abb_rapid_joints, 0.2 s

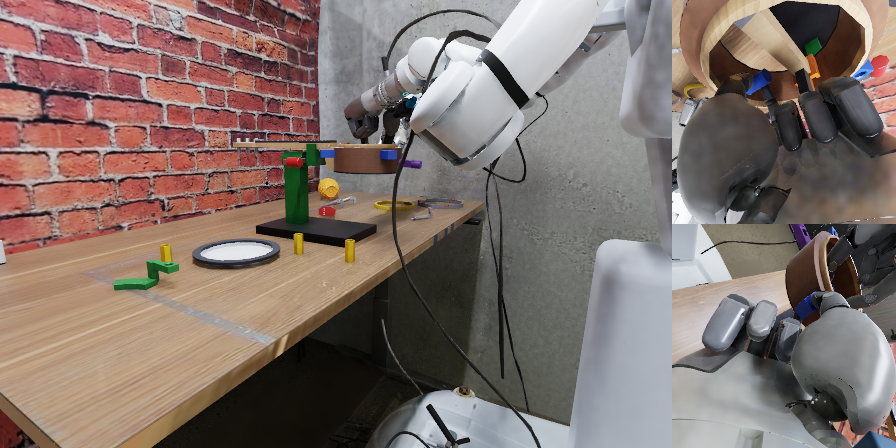R joints -13 -56 -39 -103 59 -72 37, 453 -83 211, -55 83 -14, -22 2 98, 18, tips -61 -150 226, -60 -178 227, -30 -140 134, -6 -137 139, 10 -146 127. L joints 32 37 60 -143 73 58 -54, 448 -27 213, 9 -26 -96, 99 9 7, 13, tips -55 159 215, -55 182 217, -28 153 120, -7 157 116, 12 161 110. Camera 28 820 242, 52 -83 -22, -85 -53 0
T_ROB_R: MoveAbsJ [-13.1,-55.7,-39.0,-103.1,58.8,-71.6,36.6], vmax, fine, tool0;
T_ROB_R: g_MoveTo 17.6;
T_ROB_R: Set_thumb [-60.8,-149.8,226.5];
T_ROB_R: Set_index [-60.4,-178.3,227.2];
T_ROB_R: Set_middle [-29.6,-139.7,134.4];
T_ROB_R: Set_ring [-6.0,-137.0,139.4];
T_ROB_R: Set_little [9.6,-146.5,127.1];
T_ROB_L: MoveAbsJ [31.6,37.3,60.2,-143.3,72.9,57.5,-53.8], vmax, fine, tool0;
T_ROB_L: g_MoveTo 13.1;
T_ROB_L: Set_thumb [-55.0,159.2,214.8];
T_ROB_L: Set_index [-55.1,182.5,216.5];
T_ROB_L: Set_middle [-28.0,153.3,119.7];
T_ROB_L: Set_ring [-7.5,157.1,116.3];
T_ROB_L: Set_little [11.9,161.2,110.0];

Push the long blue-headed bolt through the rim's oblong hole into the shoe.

T_ROB_R: MoveAbsJ [-12.5,-56.0,-38.9,-103.4,59.4,-72.4,36.5], vmax, fine, tool0;
T_ROB_R: g_MoveTo 0.0;
T_ROB_R: Set_thumb [-61.4,-149.0,226.8];
T_ROB_R: Set_index [-60.2,-177.6,227.0];
T_ROB_R: Set_middle [-29.6,-139.8,134.2];
T_ROB_L: MoveAbsJ [31.6,37.3,60.3,-143.4,73.0,57.5,-53.6], vmax, fine, tool0;
T_ROB_L: g_MoveTo 0.0;
T_ROB_L: Set_thumb [-55.4,158.7,215.1];
T_ROB_L: Set_index [-55.0,182.1,216.4];
T_ROB_L: Set_ring [-7.5,157.0,116.3];
